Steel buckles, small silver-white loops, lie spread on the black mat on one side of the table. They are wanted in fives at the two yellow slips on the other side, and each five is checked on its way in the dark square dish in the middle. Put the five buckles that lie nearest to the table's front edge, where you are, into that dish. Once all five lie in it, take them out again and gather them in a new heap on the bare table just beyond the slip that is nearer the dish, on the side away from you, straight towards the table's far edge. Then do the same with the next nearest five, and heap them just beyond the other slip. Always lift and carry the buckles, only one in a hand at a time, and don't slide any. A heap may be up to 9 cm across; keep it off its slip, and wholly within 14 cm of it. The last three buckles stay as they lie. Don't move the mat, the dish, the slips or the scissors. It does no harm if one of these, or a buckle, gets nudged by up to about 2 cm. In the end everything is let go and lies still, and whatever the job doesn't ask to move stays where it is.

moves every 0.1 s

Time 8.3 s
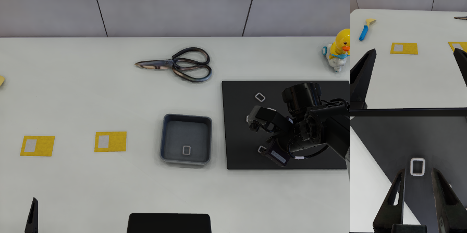C565 R558708324471594517553501584032 L417688290502503600600496498096

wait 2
R500509500
R500520500
R500520498
R500514497
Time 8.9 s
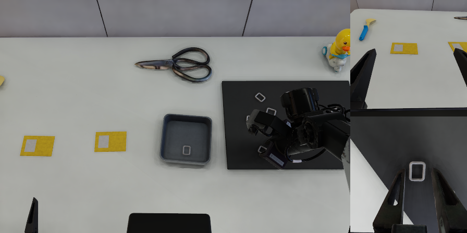C565 R558713324471594518553500585032 L417688290502503600600496498096

R500506499499500500468
R500503500499500500468
R500502500499500500482
R500502500499500500483
R500502500499500500483
R500502500
R500484500
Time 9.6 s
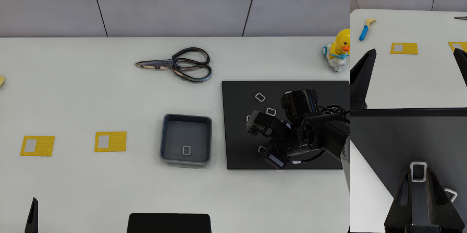C565 R558713324471594517553501584018 L417688290502503600600496498096

R500467499
R499472502
R499485503
R500497500
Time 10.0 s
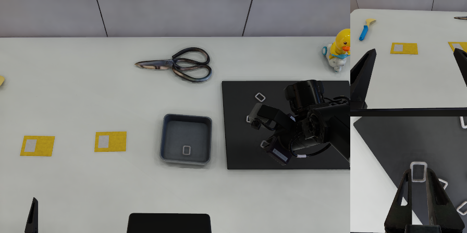C565 R558705324471594518553501585018 L417688290502503600600496498096

hold
hold
hold
hold
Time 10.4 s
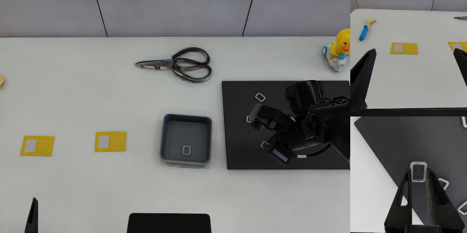C565 R558705324471594517553501585018 L417688290502503600600496498096

hold
R490497500500498500490
R481495501500495500490
R457494502500490500490
R439494502500486500490
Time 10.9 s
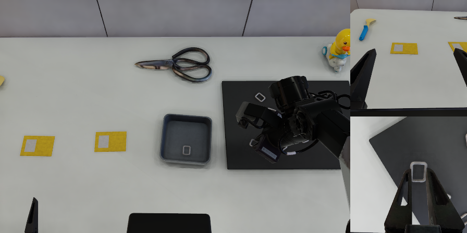C565 R547703325469594515546501589018 L417688290502503600600496498096

R426497502501482500490
R424499502501482499490
R422503502500481499490
R422506503500481500490
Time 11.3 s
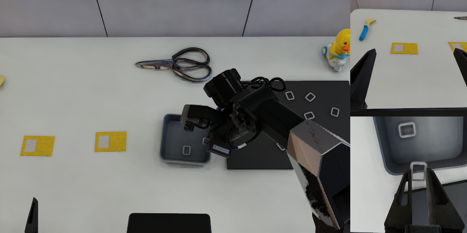C565 R518703326467594507523501597018 L417688290502503600600496498096

R436519503500485500490
R450530502500489500490
R474531500500494500490
R490526501
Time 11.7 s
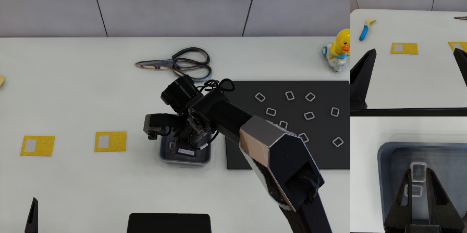C565 R502713327467594503510501599018 L417688290502503600600496498096

R500513500500500500514
R500505499500500500509
R500501500500500500506
hold
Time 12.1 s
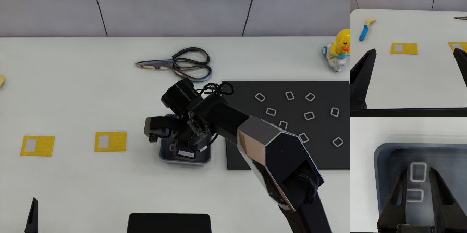C565 R502715327467594503510501600027 L417688290502503600600496498096

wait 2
R499490500
R499481500
R517472502501507501505
R536468502501514501505
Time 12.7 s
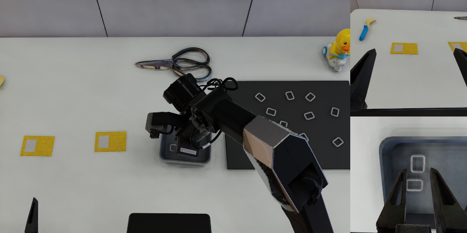C565 R505709327467594504515501599030 L417688290502503600600496498096

R558474502501521501500
R568485502501524500500
R574495501500526499500
R574498501500527500500
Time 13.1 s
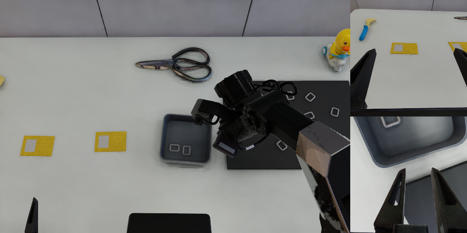C565 R531703328470594515546501589031 L417688290502503600600496498096

R574500500500527500500
R574502500500527500500
R570506501500526500500
R567508501500525500500
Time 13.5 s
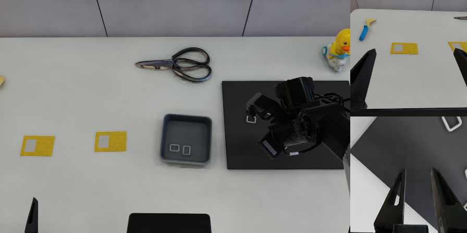C565 R559705328476594524574501567031 L417688290502503600600496498096

R548509500500518500500
R531509500501512500500
R513506500501505500500
R505502499
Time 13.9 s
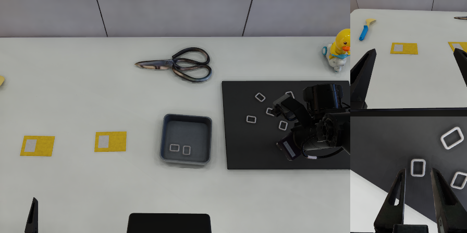C565 R569708328480594527582501557031 L417688290502503600600496498096

hold
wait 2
R501509500
R501520500
R501520498
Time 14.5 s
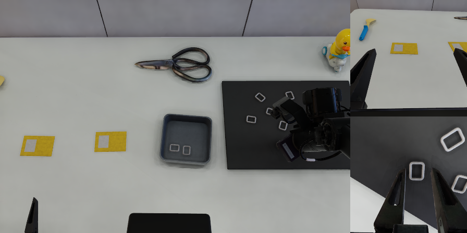C565 R570711328480594529583500556031 L417688290502503600600496498096

R501514497
R500506499499500500469
R500503500499500500469
R500502500499500500483
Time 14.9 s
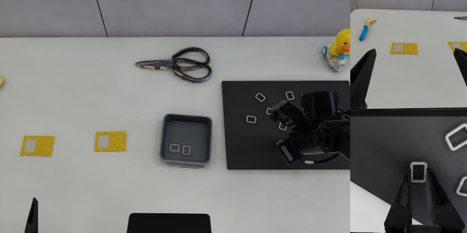C565 R570714327480594528583500556018 L417688290502503600600496498096

R500502500499500499483
R500502500499500499483
R500484500
R501466500
R500471503
R499486503
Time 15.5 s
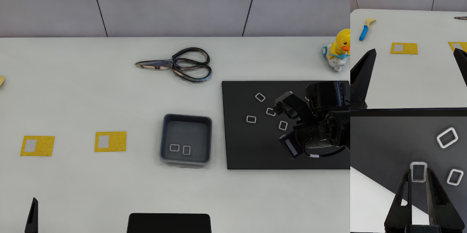C565 R570705328481594528583500556018 L417688290502503600600496498096

hold
hold
hold
R491498499499496500490
R482495498500492500490
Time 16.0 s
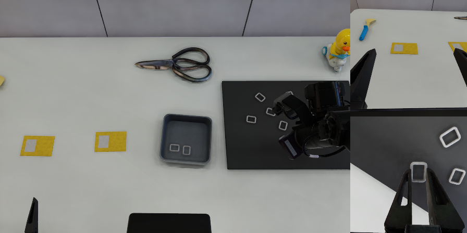C565 R568705327480594527581501558018 L417688290502503600600496498096

R458493499500481500490
R440493498500472500490
R427496498500467501490
R425499497500466501490
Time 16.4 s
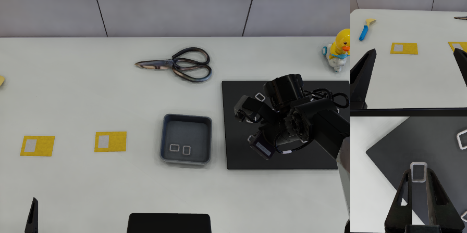C565 R546702327471594518554500584018 L417688290502503600600496498096

R424504496500466500490
R423507496500466500490
R438520497500473500490
R452530499500480500490
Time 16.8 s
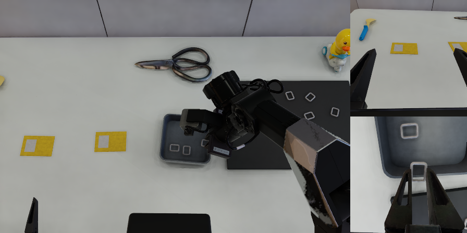C565 R520707326467594506516500599018 L417688290502503600600496498096

R476531499499490500490
R490525500499497500490
R499513499500499500514
R500505500500500500509
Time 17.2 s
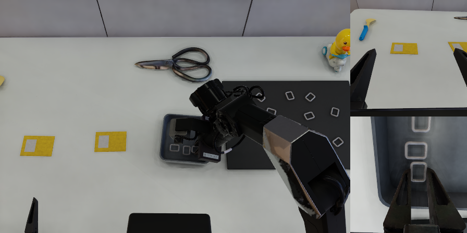C565 R516715326467594503510501599023 L417688290502503600600496498096

R499501501500500500506
hold
hold
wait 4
R500490500
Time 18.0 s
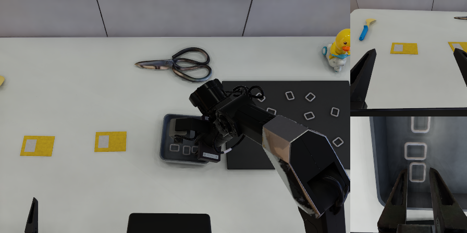C565 R516715326467594502510501599027 L417688290502503600600496498096

R500479500
R523472502501506501510
R545469504501513501510
R568476505501519500507
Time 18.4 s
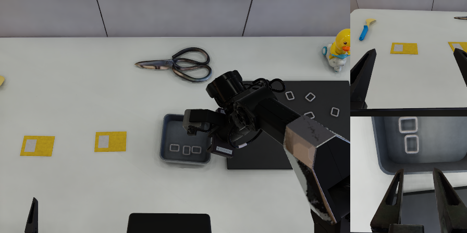C565 R526706327467594506520501598036 L417688290502503600600496498096

R575487504500521500500
R579496502499522500500
R578497503500522500500
R578498503501522500500
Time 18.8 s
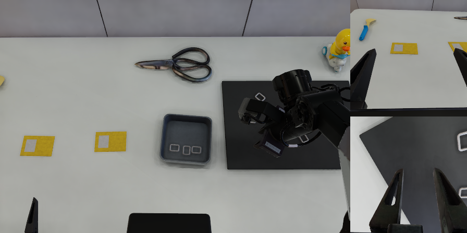C565 R556704328471594515548501588037 L417688290502503600600496498096

R578499504501522500500
R578502504500523501500
R577503504500523501500
R575506503500522500500
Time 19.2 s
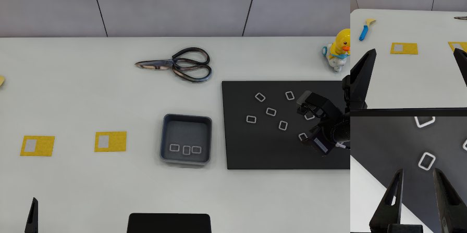C565 R586704329476594524571501570037 L417688290502503600600496498096

R573508503500521500500
R554510503500515500500
R536509503500510500500
R515505502500504500500
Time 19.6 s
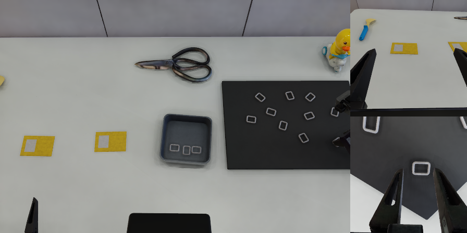C565 R605708329481594527583501556037 L417688290502503600600496498096

R505502501
hold
hold
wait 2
R501510499
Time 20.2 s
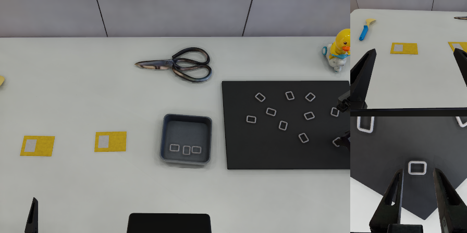C565 R605708330481594528583500555037 L417688290502503600600496498096

R501521499
R500519497
R500513497
R500505499500500500464
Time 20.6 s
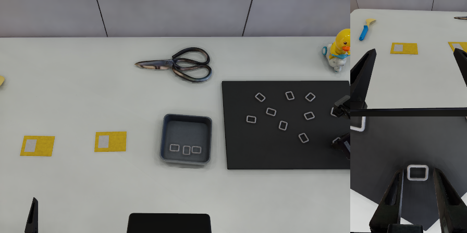C565 R606714330481594528583500555030 L417688290502503600600496498096

R500503499500500500464
R500502499499500500478
R500501499499500501478
R500501499500500501478
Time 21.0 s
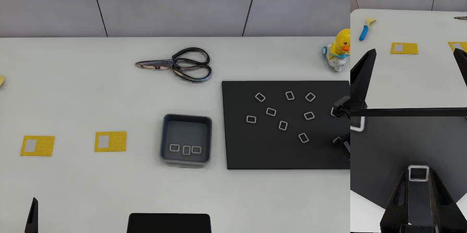C565 R606714330481594528583500555024 L417688290502503600600496498096

R500484499
R500465499
R501471502
R501485502
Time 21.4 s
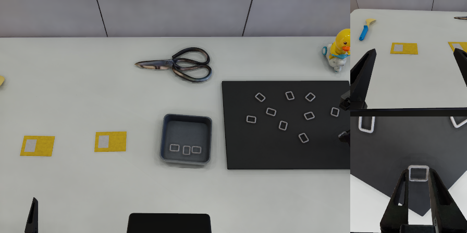C565 R606705330481594529583500555024 L417688290502503600600496498096

R500498499
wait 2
R499501498
R499501498
hold
R490498500499498500490
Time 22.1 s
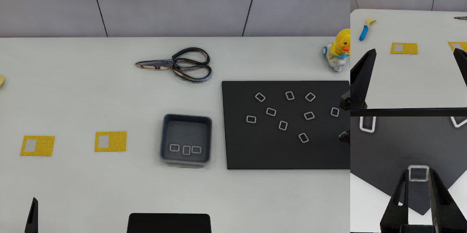C565 R605705330481594528583500555024 L417688290502503600600496498096

R480496501499495500490
R457494502500489500490
R439493503500485500490
R427494504501481500490
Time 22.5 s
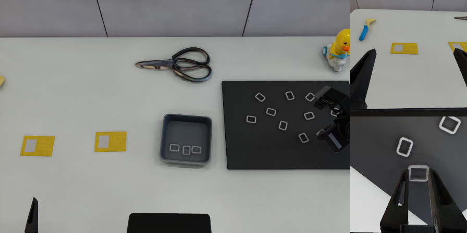C565 R588703331476594524574502567024 L417688290502503600600496498096

R424496504501480500490
R424497503500480499490
R424498504501480499490
R423500505500480500490
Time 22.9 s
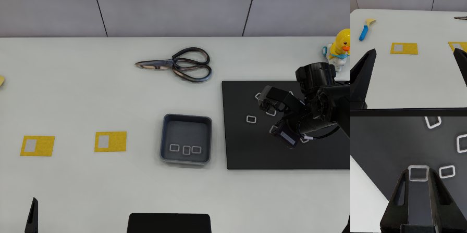C565 R559702333471594518554501584024 L417688290502503600600496498096

R423502504500480500490
R423503504500481500490
R423503504500481500490
R423506504500481500490
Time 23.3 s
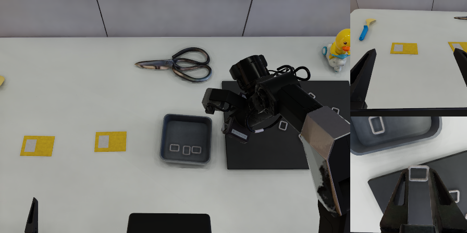C565 R530703335467594510530501595024 L417688290502503600600496498096

R424508505500481500490
R436518504500484500490
R448527504500487500490
R473528501499493499490
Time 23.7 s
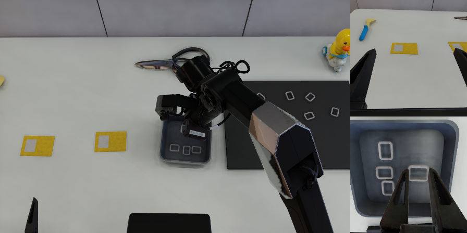C565 R507710337466594503511501599024 L417688290502503600600496498096

R490525500
R500513500500500500514
R500504500501500500509
R500501500501500500507
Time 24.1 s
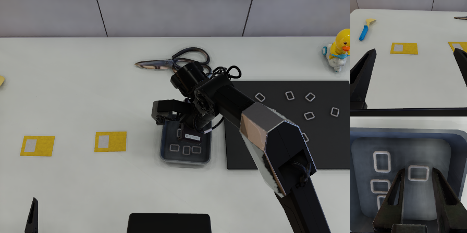C565 R506715337466594502510501600032 L417688290502503600600496498096

hold
hold
hold
R500491500
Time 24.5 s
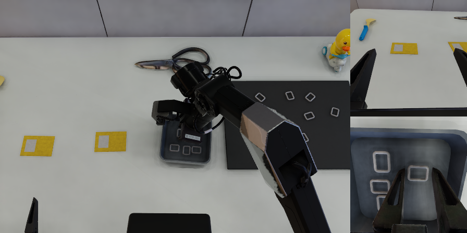C565 R506715337466594502510501600032 L417688290502503600600496498096

R500482500
R516473500500507500500
R533469500500514501500
R555475499500521500500
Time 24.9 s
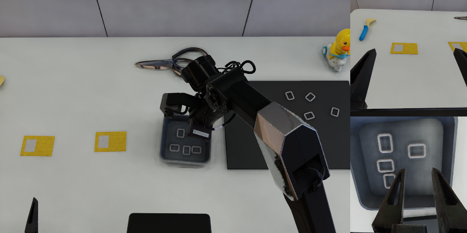C565 R514706337467594506522501598032 L417688290502503600600496498096

R566484498501526500500
R571493496500527500500
R571496495500527500500
R571499495500528500500
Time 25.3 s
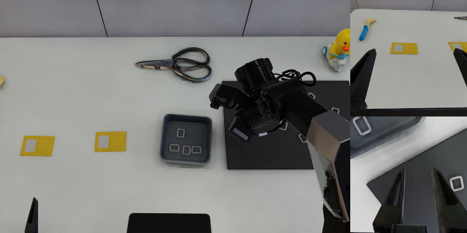C565 R540704336472594518556501583032 L417688290502503600600496498096

R571500495500528500500
R571502496500528500500
R570502496500528500500
R567505496500526500500
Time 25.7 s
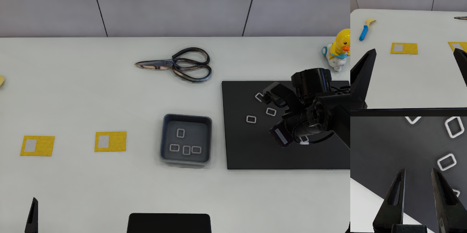C565 R568705334481594527582501557032 L417688290502503600600496498096

R563506497501525500500
R546508498501519500500
R529508498500512500500
R512505499500505501500
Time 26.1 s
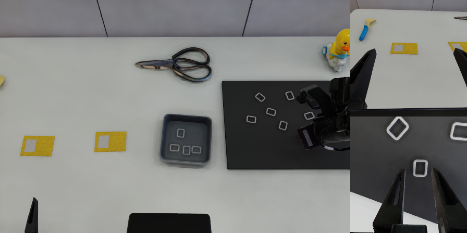C565 R583708332487594531593500538032 L417688290502503600600496498096

R504502500
hold
hold
hold
R500509500
